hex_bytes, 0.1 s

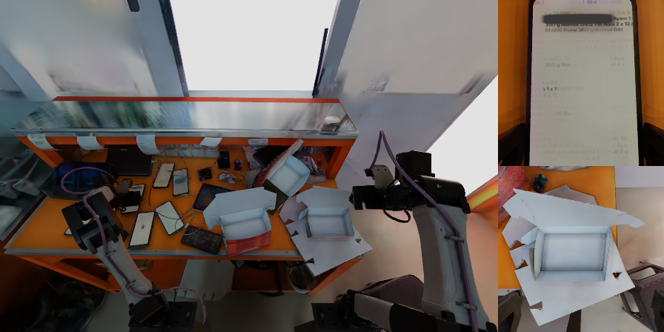R 375 535 345, 0 87 50, 100 1 -1, 90. L -575 825 525, -5 87 49, 99 -2 14, 79. Camera 846, 0 74 67, 100 0 0

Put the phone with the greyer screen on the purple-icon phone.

8008008008008008000007768F578284E7F277B422
